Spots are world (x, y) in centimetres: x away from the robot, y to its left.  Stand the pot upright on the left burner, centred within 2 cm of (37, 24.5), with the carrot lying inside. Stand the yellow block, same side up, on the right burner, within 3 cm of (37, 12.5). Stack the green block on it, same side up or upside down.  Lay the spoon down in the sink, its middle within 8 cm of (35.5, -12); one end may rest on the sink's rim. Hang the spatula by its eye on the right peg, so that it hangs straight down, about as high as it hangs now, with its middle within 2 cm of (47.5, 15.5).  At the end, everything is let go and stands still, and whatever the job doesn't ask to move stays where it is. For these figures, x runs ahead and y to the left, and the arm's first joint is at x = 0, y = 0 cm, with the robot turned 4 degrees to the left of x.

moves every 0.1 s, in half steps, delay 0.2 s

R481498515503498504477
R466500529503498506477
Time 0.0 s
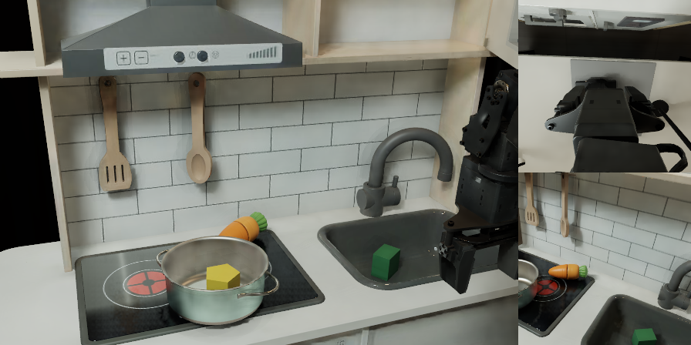C522 R547566353499600505408501461051

R437506550505492512488
R416514564504492514500
R404518568502490513500
R399520573501488512500
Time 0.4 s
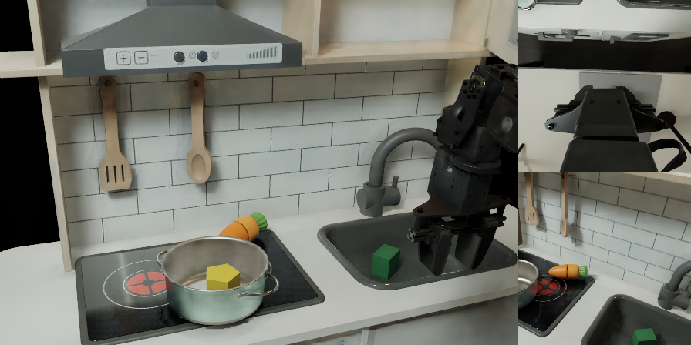C522 R537566362490599510408495461029

R398522575500488513500
R398526575501490514500
R402528572501492512500
R405526571501492510500
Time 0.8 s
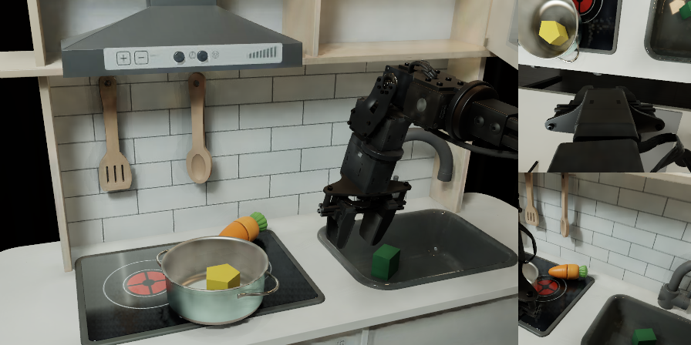C522 R516568377477596513412485455029

R419530561502492508500
R435534549502492508500
R466540525497494501500
R491544509494498494500
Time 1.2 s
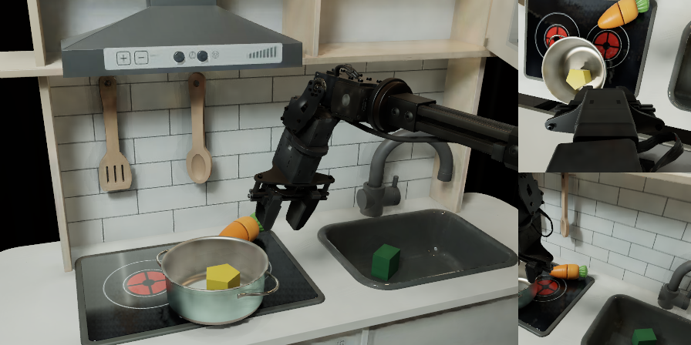C522 R500572389468593515415479451029

R499528502
R502516501
R502510501
R500508500
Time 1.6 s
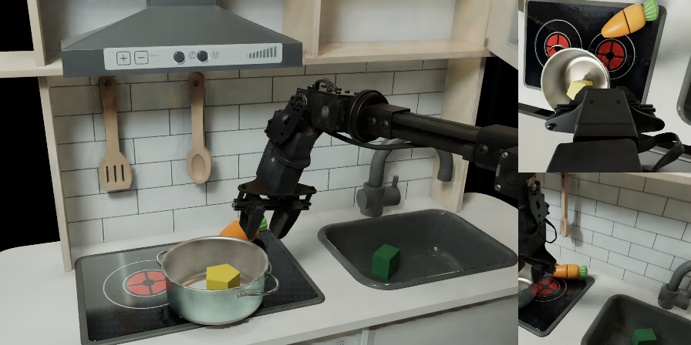C522 R498575391468594514415478451029

R502508501
R500510500
R500508500
hold
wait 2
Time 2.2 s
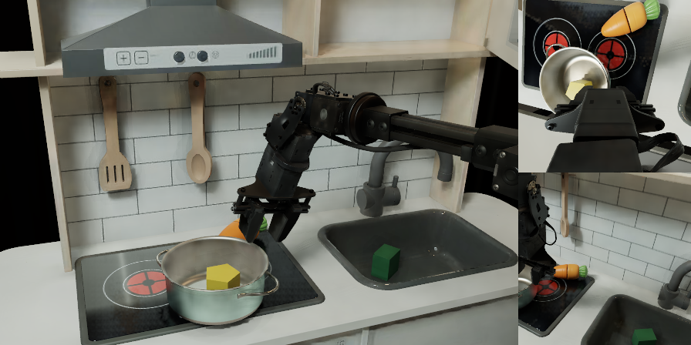C522 R498576391469594513416479451029

hold
R499514502
R496524503
R496536500
R493540501
R496534500
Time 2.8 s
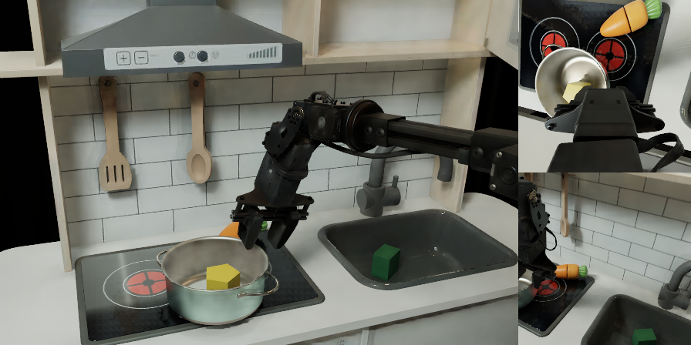C522 R498581391469594514416479451029

R498524499
R499512502
hold
hold
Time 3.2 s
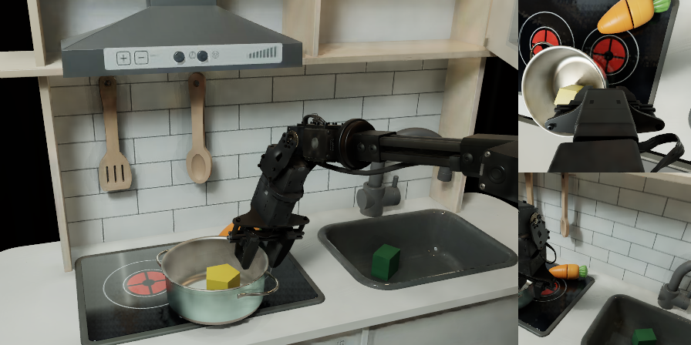C522 R497586391469594513416479450029

hold
hold
R500498500499500502472
R500500500500500500472
R500500500500502500485
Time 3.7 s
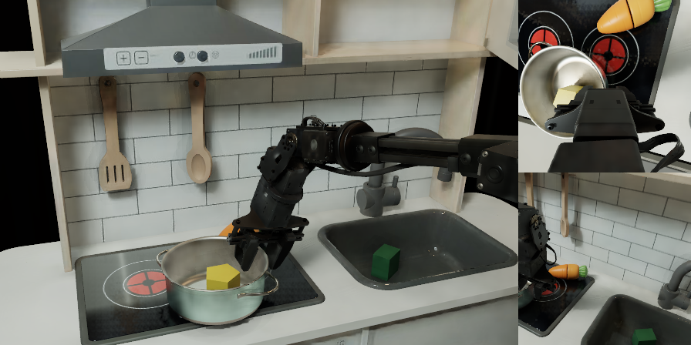C522 R497586391469594513416479450022

R503500499500500500495
R503500499500500500495
R502500501500502500495
R497468501502502501495
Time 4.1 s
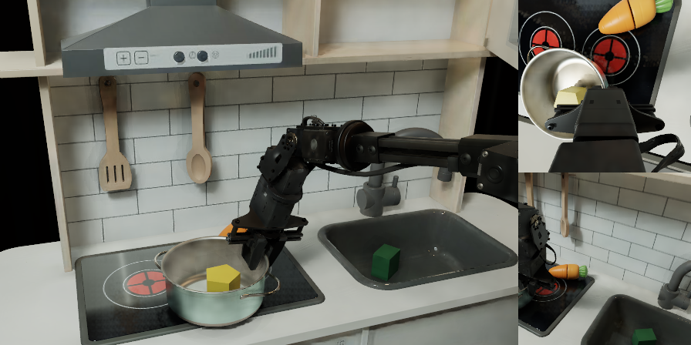C522 R497586391469594513416479450007

R496436500503504504495
R461450518504502502495
R428476536504500497495
R409494535
R403510532497496496495
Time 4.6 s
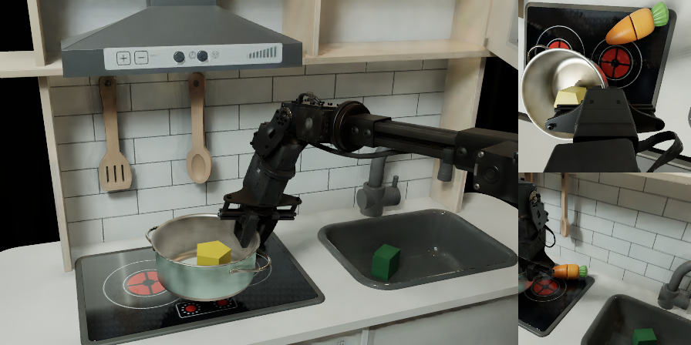C522 R490577395467593515415477452007

R426520524502496501495
R452530517505496503495
R482534504501498498495
R499534497499500497495
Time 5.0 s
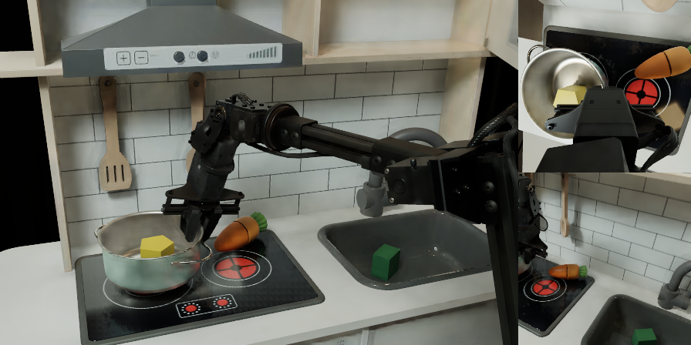C522 R476584399469594511416478451007

R504516497
hold
hold
hold
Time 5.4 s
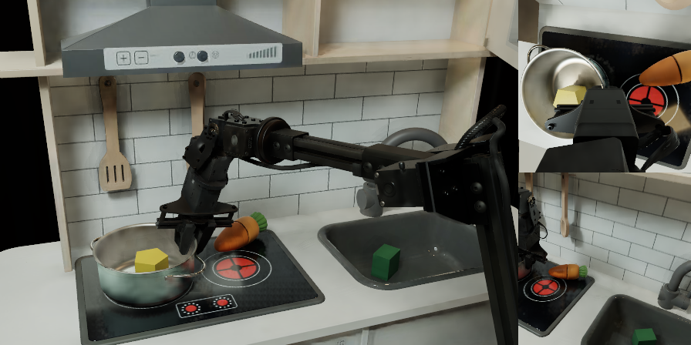C522 R475586400468594512416478451007

R500498500502500501515
R500498500502500501515
R501502498501500498511
hold
hold
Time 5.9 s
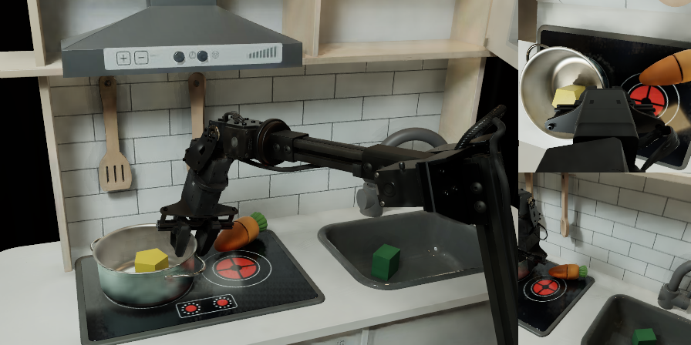C522 R476587400469594512416478451020

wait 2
R502470496499500502500
R503440495503498504500
R498426487504494500531
R492420477509492496531
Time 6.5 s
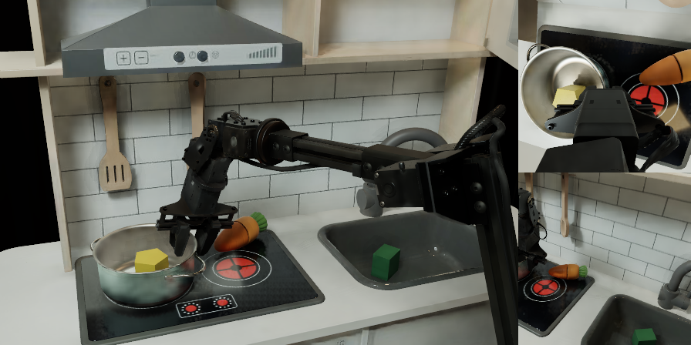C522 R476585400469594512416479451020

R469450461512482486518
R448474445512474477500
R449514452509476480500
R455546465506480485500
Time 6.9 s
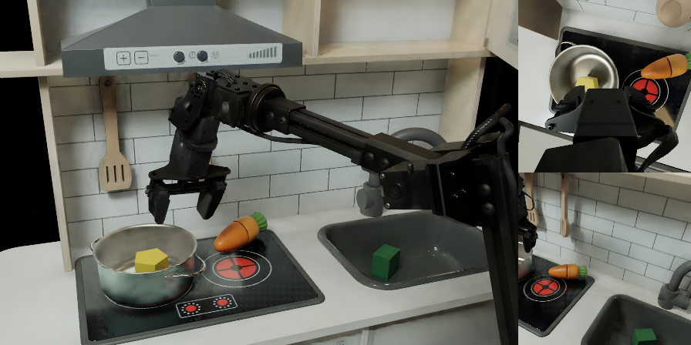C522 R473572395474595517419488443051

R476546485502490492500
R489534494
R500516500
R503504504
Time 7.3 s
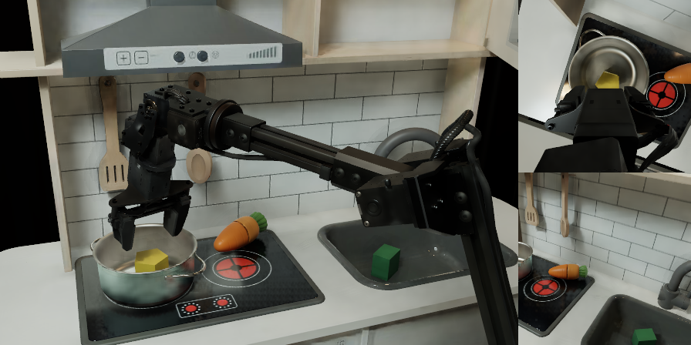C522 R466577388480596518425497434051

hold
hold
R502514508500498500500
R506528519498496499500
R503540515
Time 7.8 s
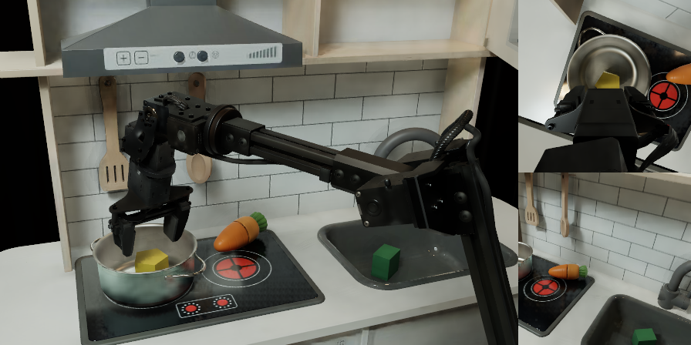C522 R465578388480596518425497434051

R497546510497498501500
R498540504
R503530504
R503516504
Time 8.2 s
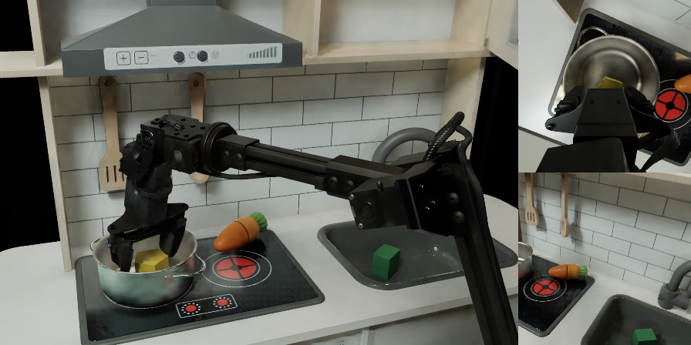C522 R464585389479596519428498431051

R503508504
R503504504
R503504504
R503504504
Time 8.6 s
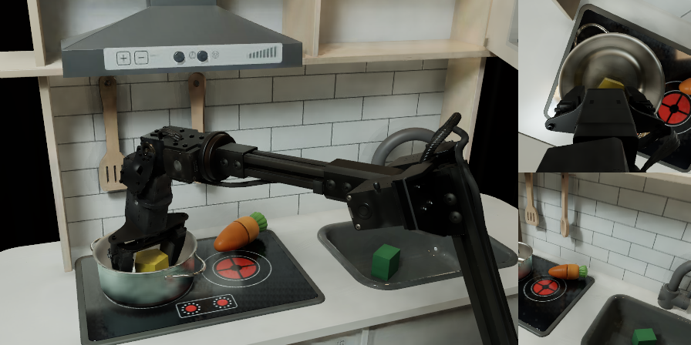C522 R464587390479596518428498431051

hold
R501504503
hold
hold
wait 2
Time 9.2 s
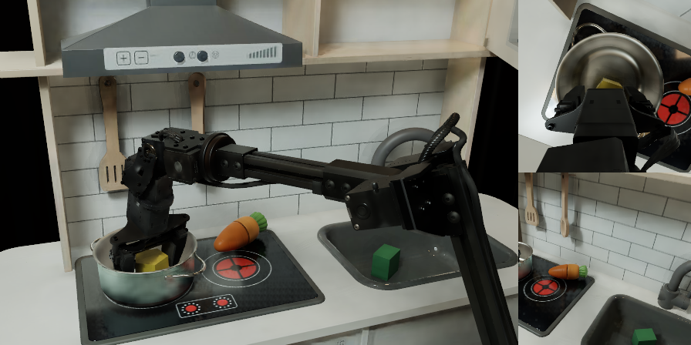C522 R464588390480596518428498431051

R498500499500498500460
R500500500500500500460
R500500500500500500463
R498498499500500500464
R501500498500500500464
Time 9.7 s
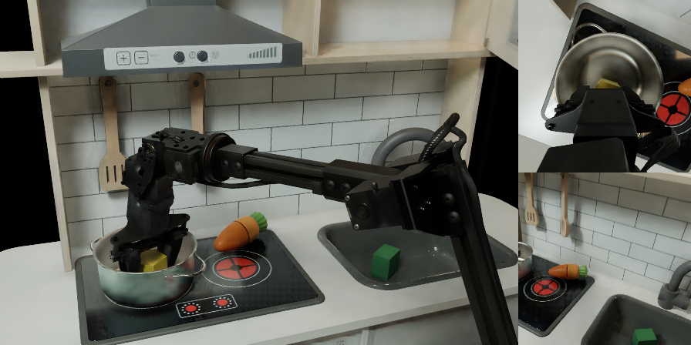C522 R464588390480596518428498431038

R501470498502500501490
R503436499503502504490
R506414497
R509408496
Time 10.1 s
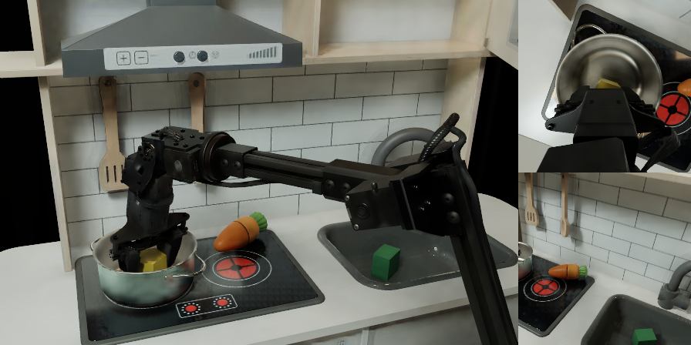C522 R464585390480596518428498431038

R524408502
R541418508503502504490
R572446527503510504490
R593470543503516504490
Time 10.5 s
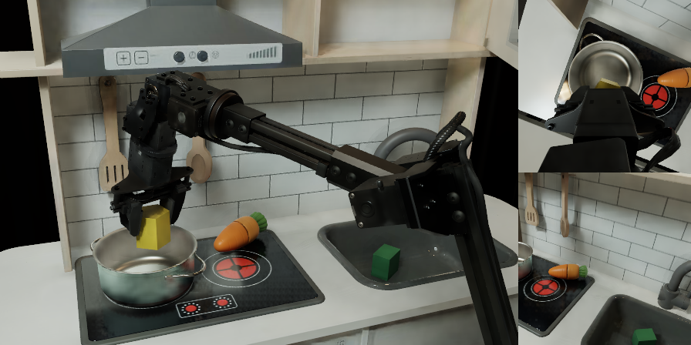C522 R467571390480596518428498431038

R598508551504524502490
R591542554503530499490
R568562539501524498490
R548568528501516498490
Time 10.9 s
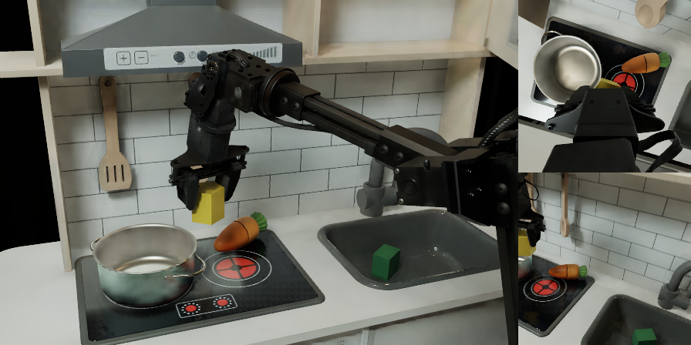C522 R483570398482596521420498440038

R526568514499508497490
R510564503
R501544498
R502522496
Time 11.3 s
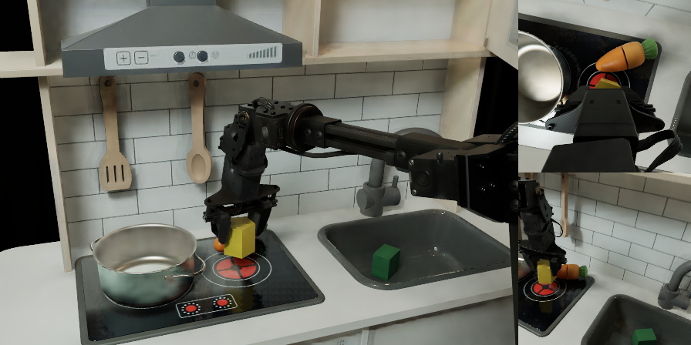C522 R491585403484596522415498447038

R501508498
hold
hold
hold
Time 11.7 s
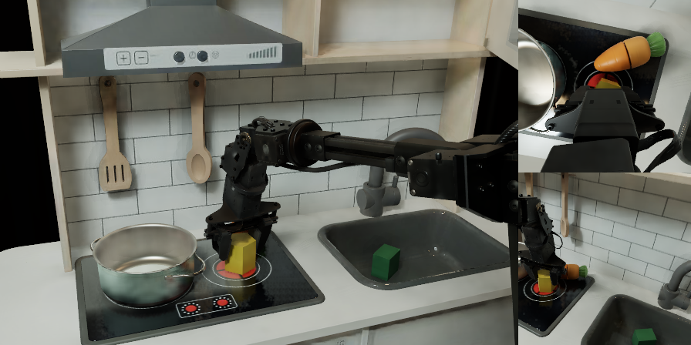C522 R491588403484596522415497448038

hold
hold
R500498500500498500515
R500498500500498500515
R500500500500500500512
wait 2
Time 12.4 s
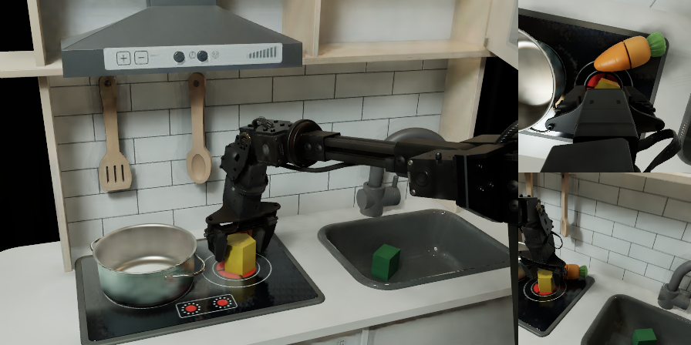C522 R491588403484596522415497448050

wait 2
R501470498
R503442495504502502500
R505426496503508504500
R506420494500512504500
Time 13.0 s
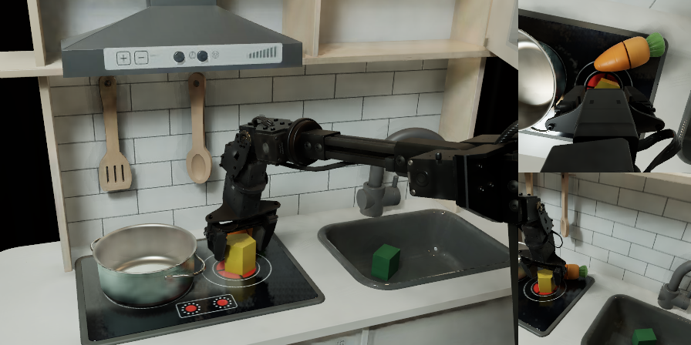C522 R491586403484596522415497448051

R500460504490528506500
R494504515482542508500
R498528524481548506500
R502542530479552505500
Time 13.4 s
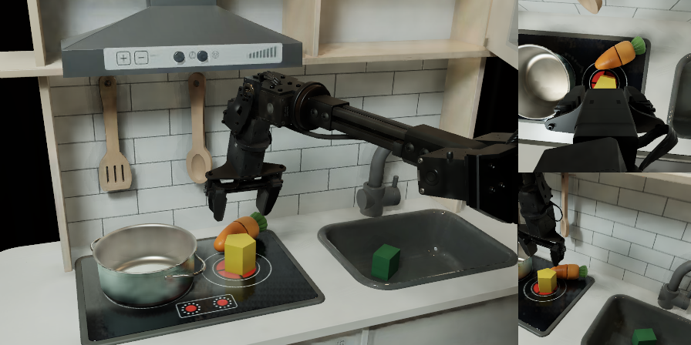C522 R491574404483596522407492465051

R503538531479554505500
R502532530481554506500
R501524528481552506500
R503516529481552506500
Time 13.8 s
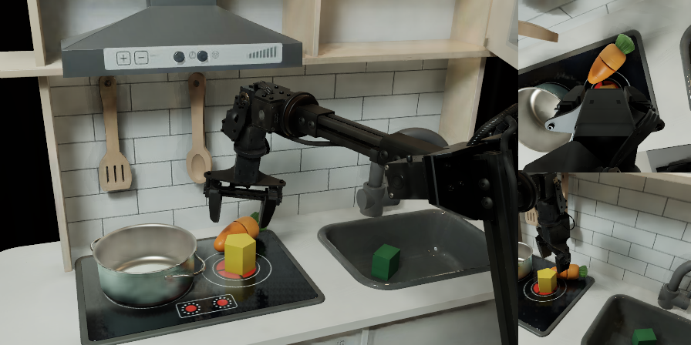C522 R492581409486598516401486500051

R503506529483552507500
R503502529485550508500
R505502525487544507500
R504502522489536503500
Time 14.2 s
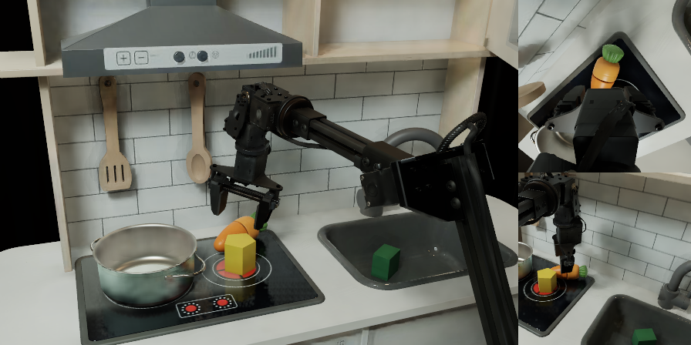C522 R492582415485598510410483539051

R501504514492524502500
R496510507495514502500
R499508502495506502500
hold
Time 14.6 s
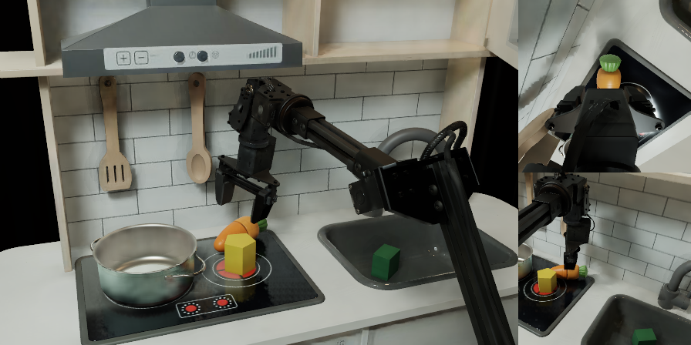C522 R493582419484598508421483559051

hold
hold
hold
hold
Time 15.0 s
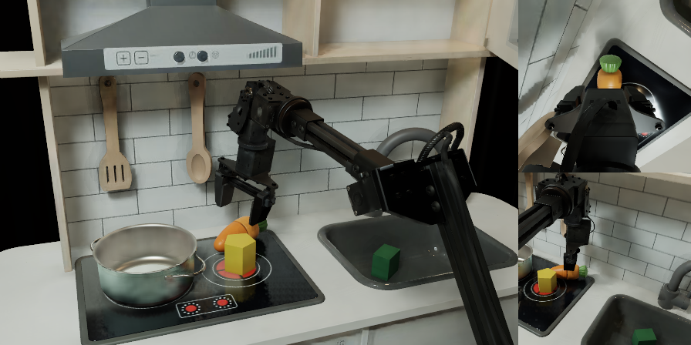C522 R492583419484598507422483561051

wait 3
R490516497500496500500
R481532492502492501500
R485546494500494500500
R491552495
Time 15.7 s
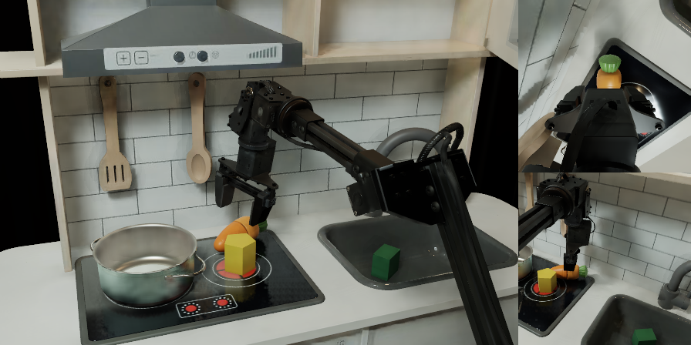C522 R492585419484599506422484561051

R494532499
R496518498
R496510498
R496504498
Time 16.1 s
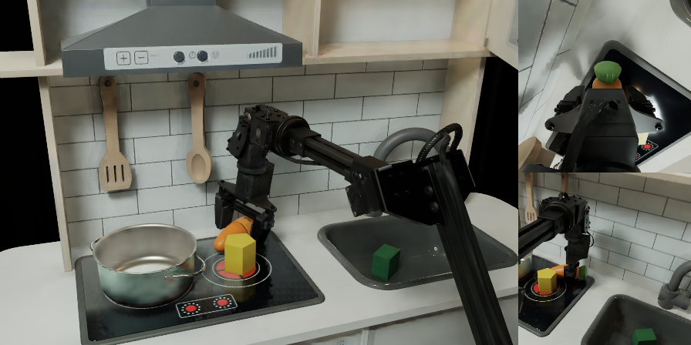C522 R492591419485599505422485561051

R496504498
hold
R496502500
R496502498
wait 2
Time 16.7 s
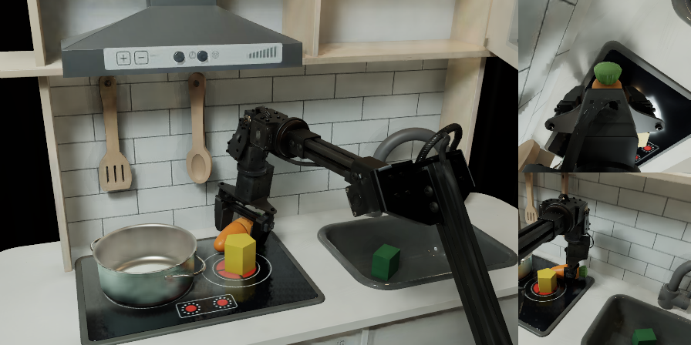C522 R492592419484599505422485561051

hold
hold
hold
R500500500500500500460
R498500499500500500460
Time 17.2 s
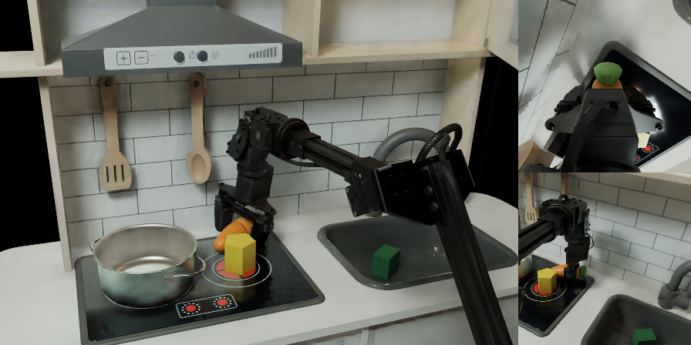C522 R492592419484599505422484561051

R502500501501500498464
R500500500500500500464
R500500500500500500465
hold
